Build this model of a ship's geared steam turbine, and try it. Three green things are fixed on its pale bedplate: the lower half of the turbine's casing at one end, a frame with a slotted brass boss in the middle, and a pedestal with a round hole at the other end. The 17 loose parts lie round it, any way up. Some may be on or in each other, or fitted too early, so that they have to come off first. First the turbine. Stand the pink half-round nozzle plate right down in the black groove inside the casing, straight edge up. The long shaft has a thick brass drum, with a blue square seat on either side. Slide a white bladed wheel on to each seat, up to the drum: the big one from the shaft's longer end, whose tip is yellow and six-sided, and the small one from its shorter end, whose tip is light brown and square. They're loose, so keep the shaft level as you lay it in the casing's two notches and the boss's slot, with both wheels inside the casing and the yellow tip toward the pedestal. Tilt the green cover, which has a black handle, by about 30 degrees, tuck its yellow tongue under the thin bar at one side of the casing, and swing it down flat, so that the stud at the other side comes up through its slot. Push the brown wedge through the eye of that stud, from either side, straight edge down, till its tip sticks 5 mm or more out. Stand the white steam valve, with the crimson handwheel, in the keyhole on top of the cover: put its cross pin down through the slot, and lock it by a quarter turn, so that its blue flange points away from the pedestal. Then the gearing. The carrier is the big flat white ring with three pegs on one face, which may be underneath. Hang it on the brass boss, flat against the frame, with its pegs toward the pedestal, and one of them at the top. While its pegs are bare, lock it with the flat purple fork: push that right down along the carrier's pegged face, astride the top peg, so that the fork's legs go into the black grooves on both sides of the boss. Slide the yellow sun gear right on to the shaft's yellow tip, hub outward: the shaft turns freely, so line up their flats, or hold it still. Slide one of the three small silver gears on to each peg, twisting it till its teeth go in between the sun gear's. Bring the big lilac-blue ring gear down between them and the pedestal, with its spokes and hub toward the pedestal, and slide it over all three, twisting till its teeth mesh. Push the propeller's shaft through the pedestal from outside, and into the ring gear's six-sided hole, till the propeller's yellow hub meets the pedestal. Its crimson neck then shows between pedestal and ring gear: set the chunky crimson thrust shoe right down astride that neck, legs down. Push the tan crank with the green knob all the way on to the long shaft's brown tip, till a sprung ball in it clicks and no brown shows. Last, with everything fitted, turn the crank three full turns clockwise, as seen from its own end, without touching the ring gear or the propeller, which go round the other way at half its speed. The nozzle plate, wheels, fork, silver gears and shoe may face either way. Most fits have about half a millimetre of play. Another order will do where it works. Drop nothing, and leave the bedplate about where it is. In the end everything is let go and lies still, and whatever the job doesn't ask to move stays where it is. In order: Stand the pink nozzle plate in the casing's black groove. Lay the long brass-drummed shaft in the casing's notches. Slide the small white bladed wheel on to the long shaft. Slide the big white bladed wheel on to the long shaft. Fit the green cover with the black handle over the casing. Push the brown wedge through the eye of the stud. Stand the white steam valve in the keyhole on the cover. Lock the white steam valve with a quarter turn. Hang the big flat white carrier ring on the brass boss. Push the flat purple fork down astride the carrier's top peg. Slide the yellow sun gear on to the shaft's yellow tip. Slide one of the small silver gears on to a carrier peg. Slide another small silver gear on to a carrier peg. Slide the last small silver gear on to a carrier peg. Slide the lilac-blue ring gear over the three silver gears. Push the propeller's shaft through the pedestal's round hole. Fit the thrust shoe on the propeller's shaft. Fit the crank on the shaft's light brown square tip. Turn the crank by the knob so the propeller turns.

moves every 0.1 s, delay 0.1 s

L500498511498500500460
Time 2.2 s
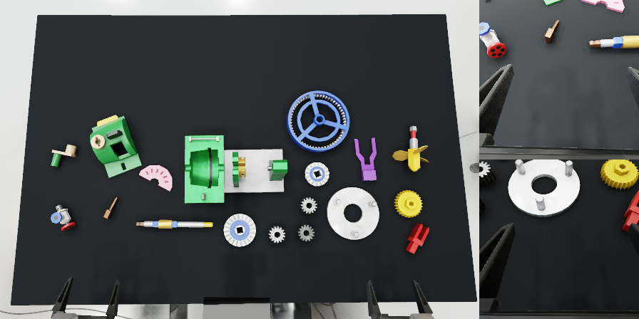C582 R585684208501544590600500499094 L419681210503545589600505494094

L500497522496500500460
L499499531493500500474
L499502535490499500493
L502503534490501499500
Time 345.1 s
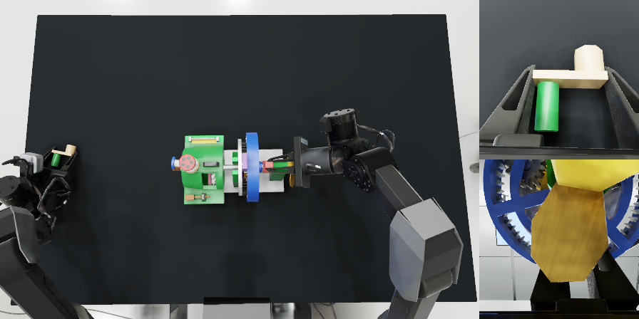C582 R516681274415553499501500400014 L381711288518548586598500480054

R500504500
R500504500
R499504500
R500504500
R500504500
R500504500
R500504500
R500504500
R500500500500500500522 L499487500
R500496500500501501522 L499473501501500500490
R500496500500501501517 L505469500504507503490
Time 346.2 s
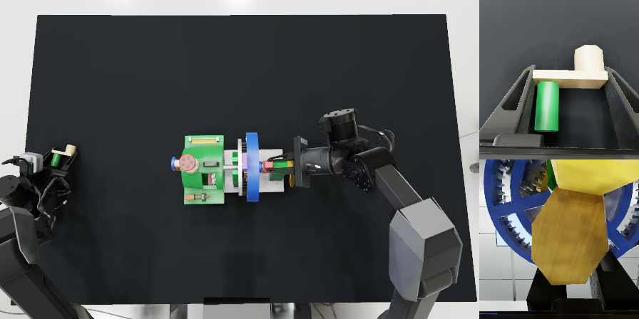C582 R516682273415553499501500400024 L381711287517549585598499481054

R501492500 L511467500509514507490
R511485500 L519474499510516507490
R521478501502500501500 L525479497509517506490
R526478501506498497500 L531482496509518506490
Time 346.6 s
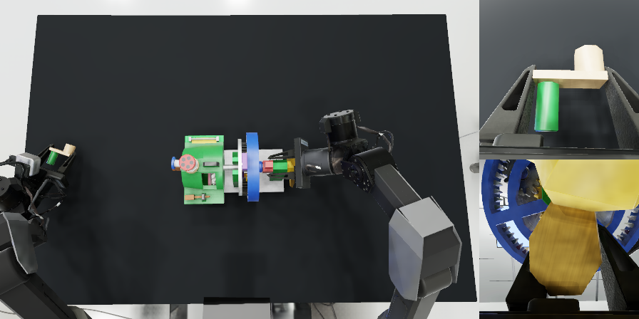C582 R516683273415553498501499400034 L384703287526544586594507468054

R525479502511495493500 L533483496509518506490
R521482498513493491500 L536484495509518506490
R520484497514492490500 L537485494509518506490
R520486494514492490500 L538485494509518506490
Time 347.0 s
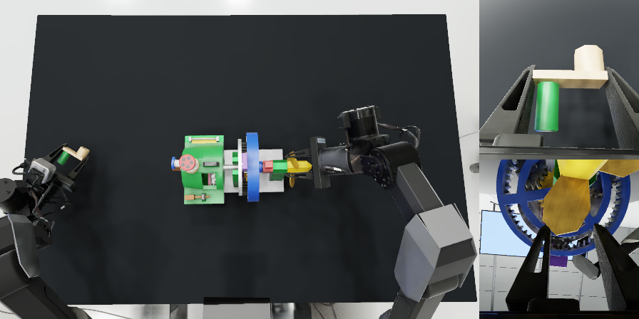C582 R527678272422563499511511401034 L397698285544538581582521446054

R520485494514492490500 L539486493509518506490
R521486492514492490500 L540486493509518506490
R521488491514491490500 L540486493508518506490
R521487490514491490500 L540486493508518506490
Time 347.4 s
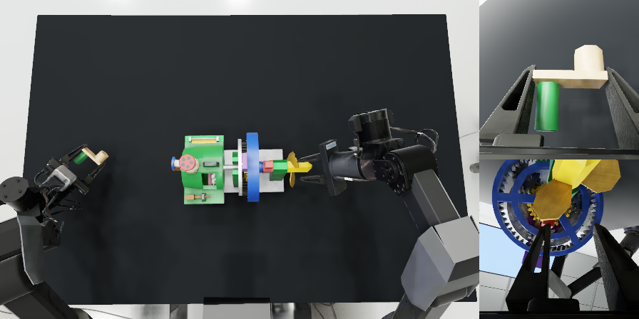C582 R535677270433574502527526407034 L411695283559534573565534432054

R521487490514492490500 L540484494509518505490
R521486491515492490500 L541484494509518505490
R522486490515492490500 L541485494510518506490
R521486490515492490500 L541485494509518505490
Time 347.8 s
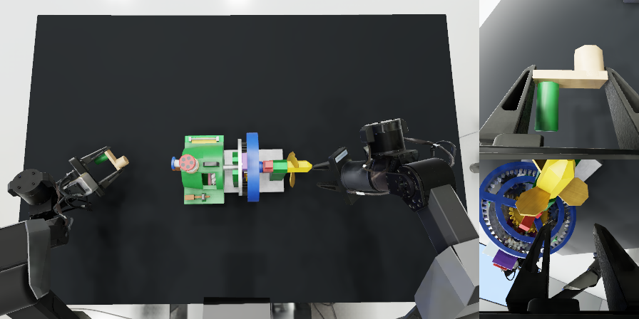C582 R543676266445583507544536418034 L425693280571534562545546423054

R521487490515492490500 L540485494509519505490
R521487490515492490500 L539485495509518505490
R522487489515492490500 L539485495509518505490
R521487489515492490500 L535487496508516504490
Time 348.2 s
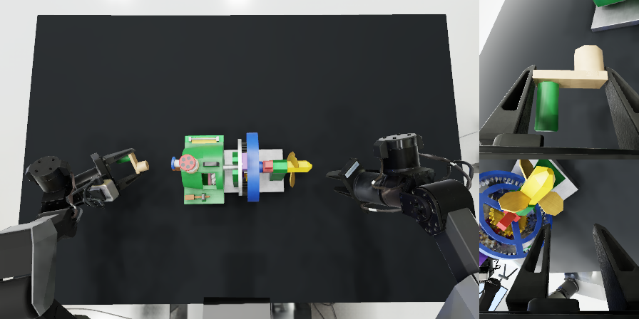C582 R551674263457589517560542432034 L440690277581535547521557421054

R521487489516492490500 L530488497507515504490
R520487489516491490500 L523491498506512503490
R521487488515491490500 L518492500505509502490
R521488489515492490500 L514494501504505501490
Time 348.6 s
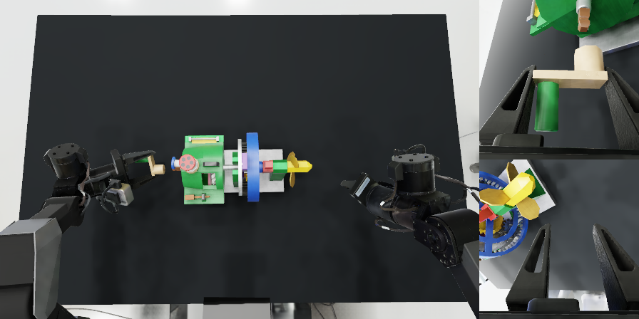C582 R559673259468590529576542450034 L450688276587536534503564423054

R521488489515493490500 L511495501
R520489489515492490500 L506496500
R520488489516492490500 L503496500
R519489489516492491500 L501496501
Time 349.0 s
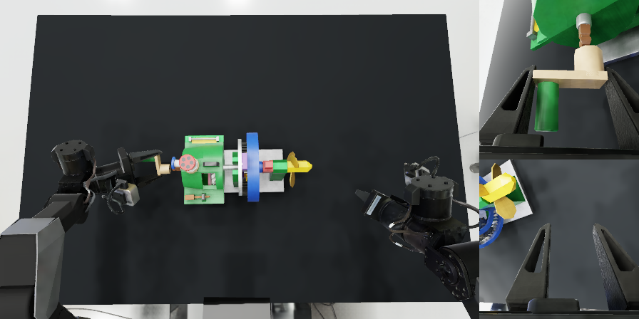C582 R567672256477588542587537469034 L454688276588536532500566425054

R518489489515491491500 L501496501
R518489489515492490500 L500497500
R518489490516492490500 L500497500
R516490490515492490500 L500497501
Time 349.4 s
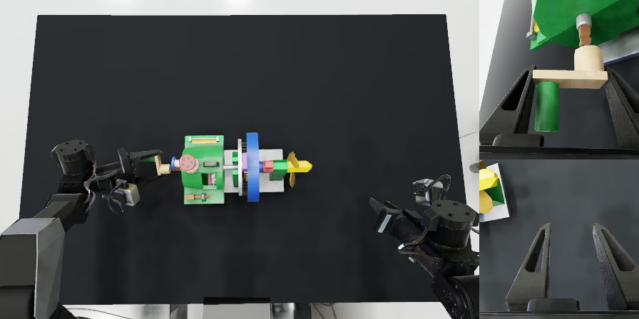C582 R574670253483583553595529485034 L454688276588536532500566425054

R515490491514494491500 L500497501
R510491493511496494500
R509492494510496495500
R507492496509495495500
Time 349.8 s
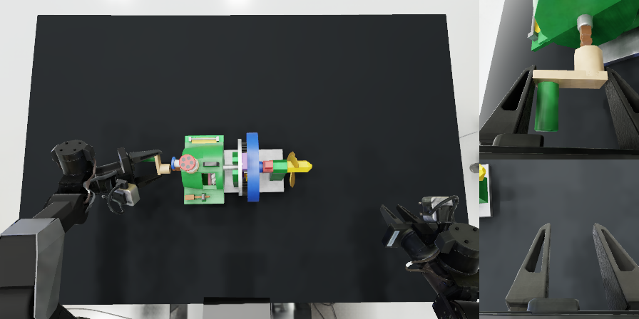C582 R580669250487574565598517500034 L454687276588536532500566425054

R508493495509496494500
R506493496508497495500
R505493496511495493500
R505492497514492490500
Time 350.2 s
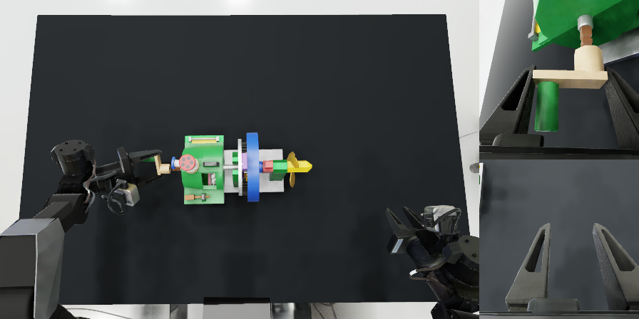C582 R582669249488569572599509508034 L454687276588536532500566425054

R504494496510495493500
R502494497505499498500
R499494499
R498494500
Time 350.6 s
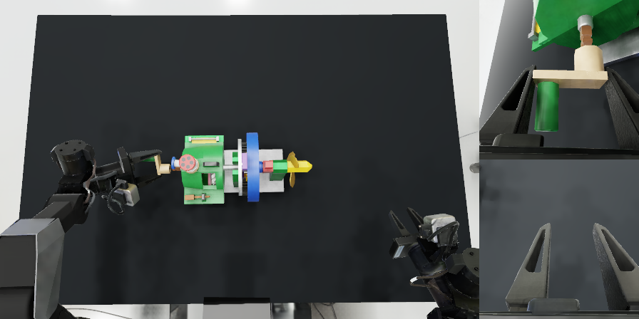C582 R584668248488563577599501514034 L454687276588536532500566425054

R498494499
R497494499
R498496500
R499498500
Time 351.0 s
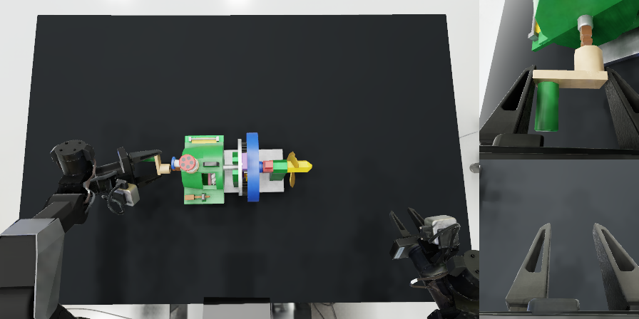C582 R584667248488562578599501514034 L454687276588536532500566425054

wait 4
L501501500
L501501499502500499490
L502501499
L503503498
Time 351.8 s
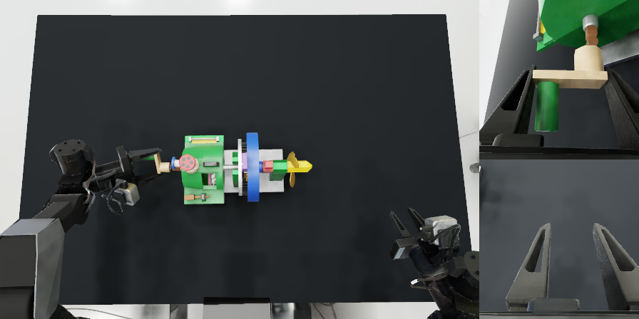C582 R584667248488561578599500515034 L454686277588535533501568427054

L503503499
L503502499
L503503499
L503504499
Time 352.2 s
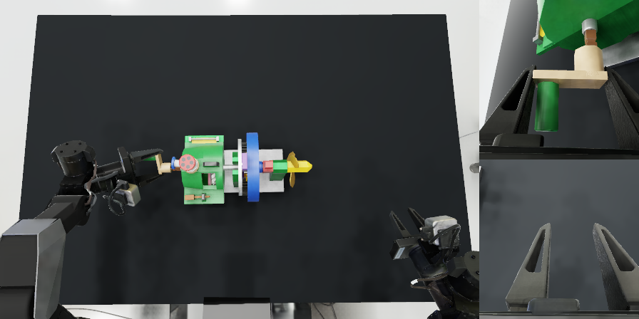C582 R584667248488561578599500515034 L454686277588534533501568427054

L502504500497500500490
L501503500495500500490
L502501499498500500490
L502499499503500500490
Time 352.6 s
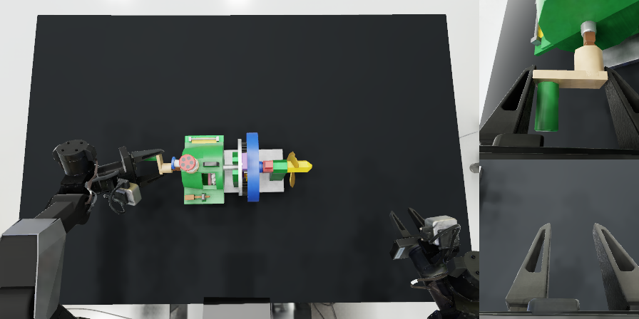C582 R584667248488561578599500515034 L455686276588535532501566425054

L502501498505500500490
L502503496504500500490
L503503497500500500490
L504504499496500500490
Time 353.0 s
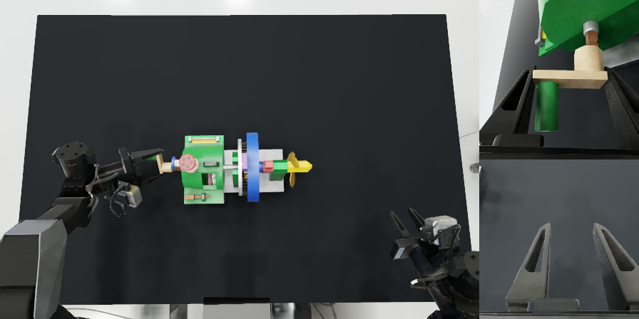C582 R584667248488561578599500515034 L455686277588533535501571429054

L507503500496500500490
L509502500
L508502499
L508501499
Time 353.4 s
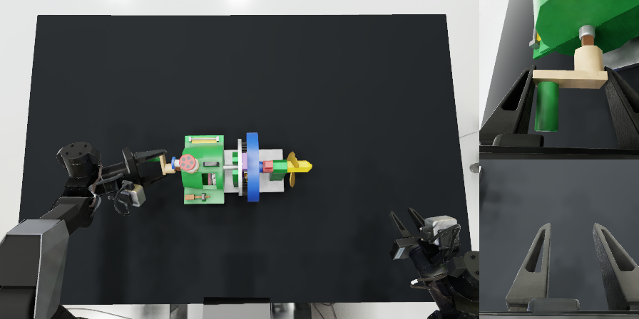C582 R584667248488561578599500515034 L457687276588535534502568426054

L508501499
L507501499
L507501499
L507501499
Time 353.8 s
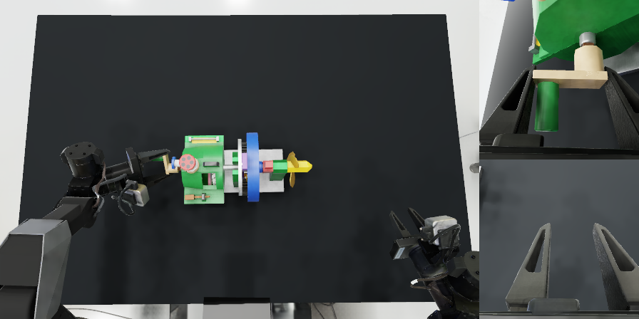C582 R584667248488561578599500515034 L459687276587535534502568426054

L507501499
L507501499
L505501499
L503501499
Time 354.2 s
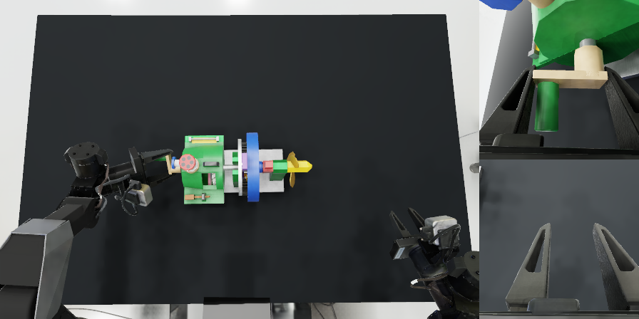C582 R584667248488561578599500515034 L460687276587535534502568426054

L503501499
L503501499
L503501499
L503501499
L503500499
L503500499
L500500499500500500522
L498500498500499500522
L498500499499499500518
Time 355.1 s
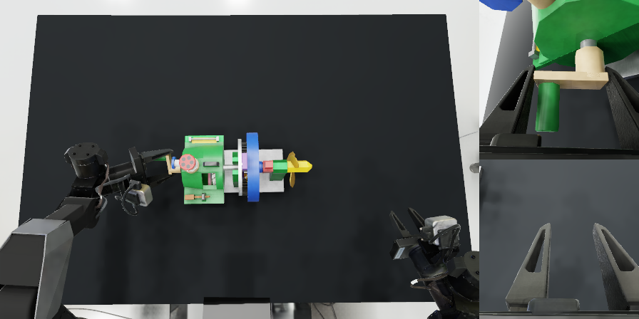C582 R584667248488561578599500515034 L461687277588534534502568427063

L497502499
L489499496
L481496493
L471491489
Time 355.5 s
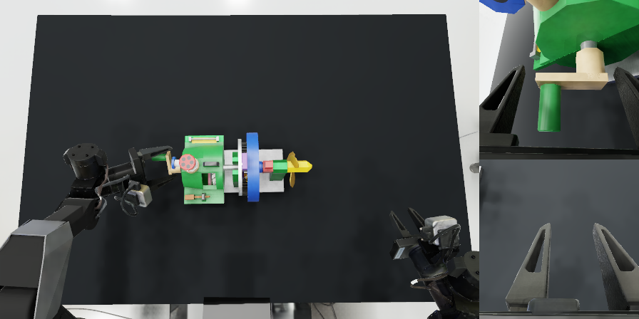C582 R584667248488561578599500515034 L459686276588534534502568426074

L468489489
L471490491
L476492498501499501500
L481494504502499502500
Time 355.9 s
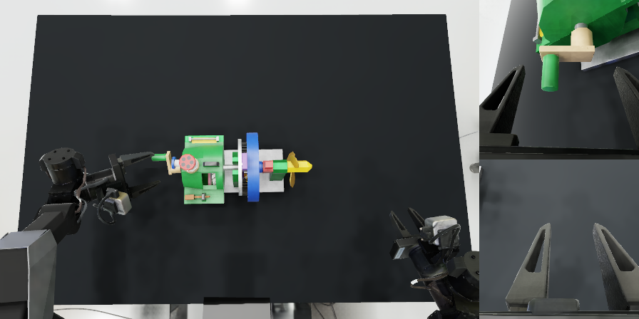C582 R584667248488561578599500515034 L450683272588534533502567426074

L483495507
L487497505
L493499505501499501500
L499502505
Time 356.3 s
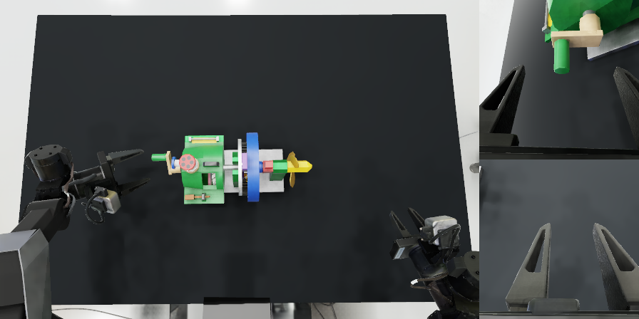C582 R584667248488561578599500515034 L445680273587535535501569428074

L501504506
L502505507
L502505507500499501500
L502504505
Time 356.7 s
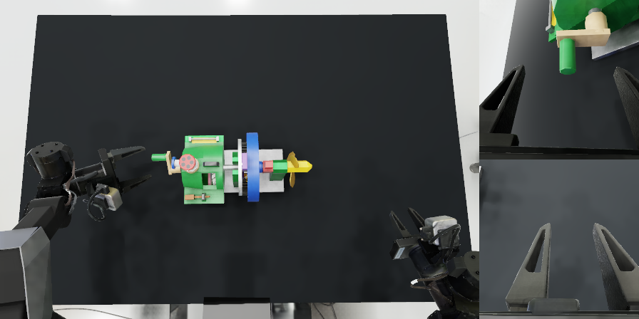C582 R584667248488561578599500515034 L446680275587535535501570429074

L500504503
L498503502
L497503501
L497503501
